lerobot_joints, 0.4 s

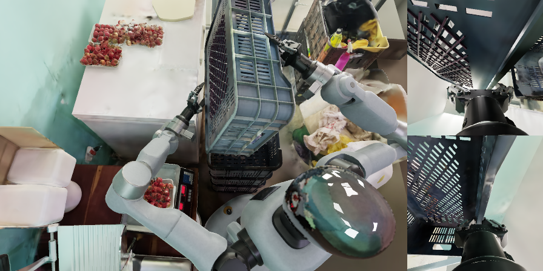R joints -111 15 100 135 7 -15 -14, 478 -295 688, 94 29 19, -16 -14 98, 15. L joints 143 68 -63 -87 -15 -20 -52, 583 -131 390, 34 -94 8, -11 -13 -99, 102. Camera 108 225 1305, 31 -22 -93, -58 -81 0
{"right_j1.pos": -111.0, "right_j2.pos": 14.8, "right_j3.pos": 99.7, "right_j4.pos": 134.7, "right_j5.pos": 7.1, "right_j6.pos": -15.1, "right_j7.pos": -13.6, "right_grip.pos": 14, "left_j1.pos": 143.4, "left_j2.pos": 68.4, "left_j3.pos": -63.4, "left_j4.pos": -86.7, "left_j5.pos": -14.7, "left_j6.pos": -19.9, "left_j7.pos": -51.7, "left_grip.pos": 100}

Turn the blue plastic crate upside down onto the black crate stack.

{"right_j1.pos": -115.1, "right_j2.pos": 26.8, "right_j3.pos": 97.0, "right_j4.pos": 136.7, "right_j5.pos": 2.5, "right_j6.pos": -5.0, "right_j7.pos": -12.7, "right_grip.pos": 28, "left_j1.pos": 139.7, "left_j2.pos": 69.3, "left_j3.pos": -61.2, "left_j4.pos": -87.6, "left_j5.pos": -12.2, "left_j6.pos": -14.5, "left_j7.pos": -49.0, "left_grip.pos": 100}
